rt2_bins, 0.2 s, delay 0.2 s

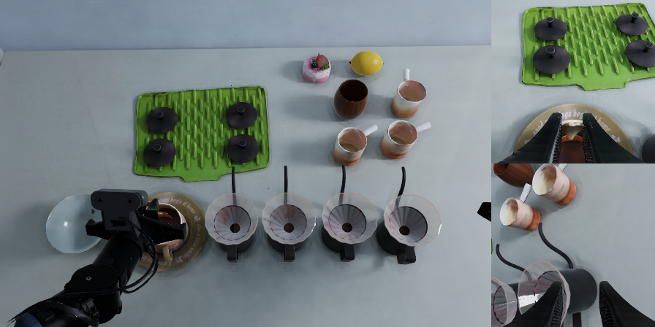R 253 -362 183, 56 33 -76, -20 -84 -51, 27. L 260 225 151, 80 -2 -60, -1 -100 1, 16. Camera -1 6 862, 44 6 -90, 5 -100 -4

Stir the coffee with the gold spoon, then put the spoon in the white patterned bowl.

0 128 128 128 128 128 128 183 124 121 128 128 128 120 255
